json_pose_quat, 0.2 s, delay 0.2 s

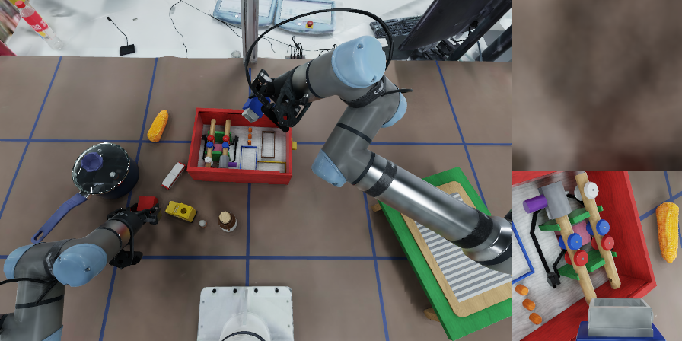R 590 -39 254, 34 51 -79, 33 72 61, 50. L 356 319 24, 57 -1 -82, 2 100 0, 63. Camera 188 -20 788, 36 -1 -93, 0 -100 1
{"right": {"position": [0.590, -0.039, 0.254], "rotation": [0.113, 0.219, 0.920, 0.305], "gripper": 0.050}, "left": {"position": [0.356, 0.319, 0.024], "rotation": [0.298, 0.007, 0.955, -0.004], "gripper": 0.063}}

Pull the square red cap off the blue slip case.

{"right": {"gripper": 0.010}, "left": {"position": [0.338, 0.320, 0.050], "rotation": [0.299, 0.007, 0.954, -0.003]}}
